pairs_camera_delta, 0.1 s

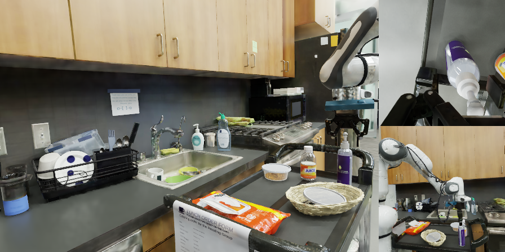R 599 70 873, 9 99 11, -80 0 60, 63. Camera 377, -6 -99 -12

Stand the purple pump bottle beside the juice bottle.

position x=-3 y=+2 z=-4 rotation rx=+0.1 ry=-0.7 rz=+1.4 grip=-1
